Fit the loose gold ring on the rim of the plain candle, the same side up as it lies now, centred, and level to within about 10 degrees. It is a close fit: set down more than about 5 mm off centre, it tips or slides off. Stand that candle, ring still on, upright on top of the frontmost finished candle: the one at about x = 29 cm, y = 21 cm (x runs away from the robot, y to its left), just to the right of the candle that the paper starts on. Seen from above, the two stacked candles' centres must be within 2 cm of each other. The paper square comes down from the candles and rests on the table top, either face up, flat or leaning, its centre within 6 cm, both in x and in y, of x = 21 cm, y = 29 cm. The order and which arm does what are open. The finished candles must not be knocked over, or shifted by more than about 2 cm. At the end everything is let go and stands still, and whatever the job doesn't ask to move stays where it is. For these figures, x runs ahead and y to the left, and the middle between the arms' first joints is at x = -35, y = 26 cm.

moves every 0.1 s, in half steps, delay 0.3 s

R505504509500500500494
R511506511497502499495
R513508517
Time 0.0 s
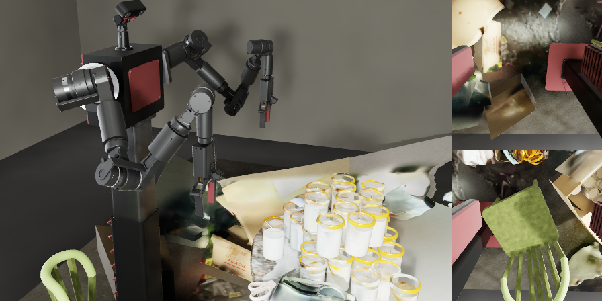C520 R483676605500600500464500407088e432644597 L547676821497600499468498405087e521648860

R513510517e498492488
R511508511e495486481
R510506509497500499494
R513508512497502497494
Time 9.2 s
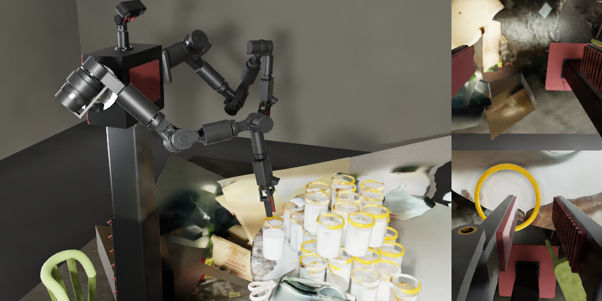C520 R543722693519598495465501406032e458636656 L547676821497600499468498405087e521648860

R504502488e506492489
R506502487
R505502485
R503502486
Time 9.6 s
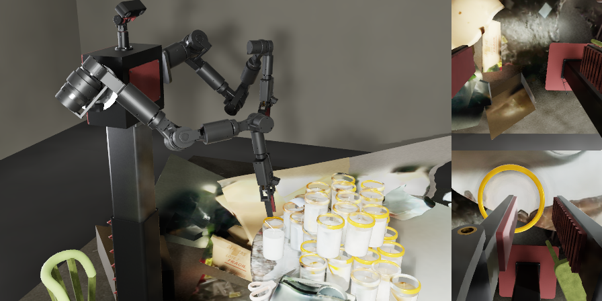C520 R543722695519598495466502406032e459634657 L547676821497600499468498405087e521648860

R502500484
R502500484
R503500486
R503500486
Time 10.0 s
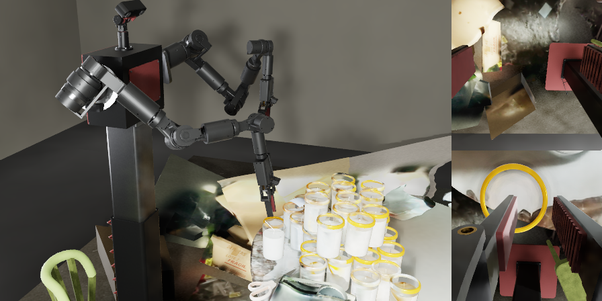C520 R544722695518598495466502406032e459634657 L547676821497600499468498405087e521648860

R503500490
R502500493
hold
hold
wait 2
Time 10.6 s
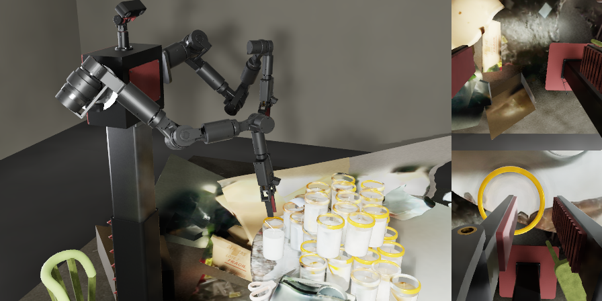C520 R544722694519598495465501406032e459634656 L547676821497600499468498405087e521648860

R500510496
R500520494
R500520494
R498518494499500498500
R498518494
R499512496
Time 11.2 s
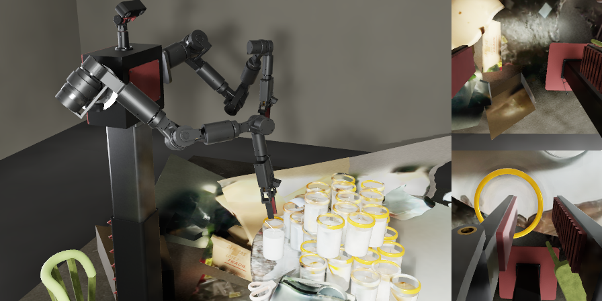C520 R545724693519598494465501407032e459634656 L547676821497600499468498405087e521648860

R499510498
R501510497
R499512498
R499512498
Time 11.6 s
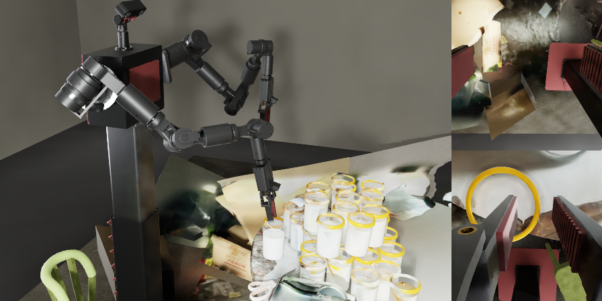C520 R544727692520598494465501406032e458636656 L547676821497600499468498405087e521648860

R499512498
R499510498
R499508498
R499508498e505492496
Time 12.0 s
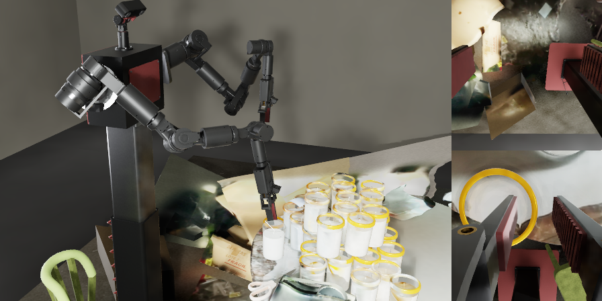C520 R545729691520598494464501407032e458636656 L547676821497600499468498405087e521648860

R500504500e507492495
R498506501
R500504500
R500506500
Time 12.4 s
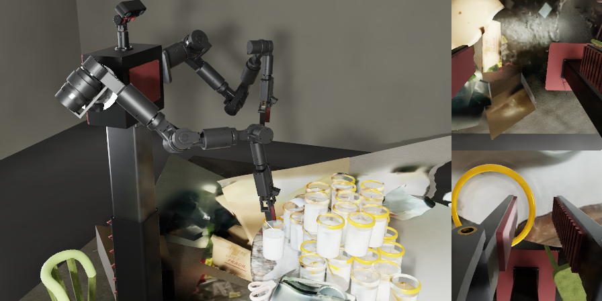C520 R544732691519598494465501406032e458636655 L547676821497600499468498405087e521648860

R500504500
R498504501
R500506500
R500506500
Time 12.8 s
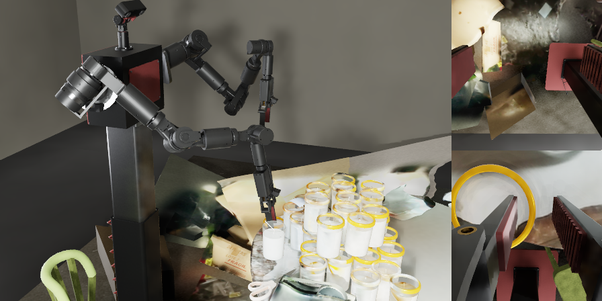C520 R544732691519598494465501406032e458635655 L547676821497600499468498405087e521648860

R498506501
R498506501
R501504502
R500504500
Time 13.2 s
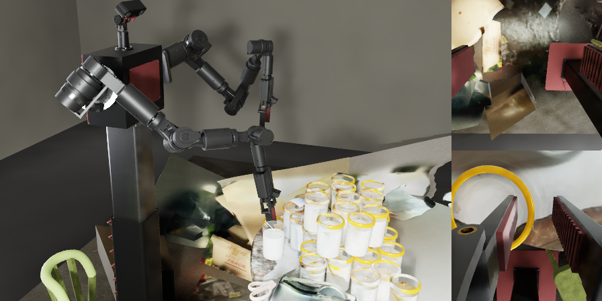C520 R545733690520598494464501407032e458635655 L547676821497600499468498405087e521648860

R500506500
R500504500
R500502500498500501469
R499500503500500500469
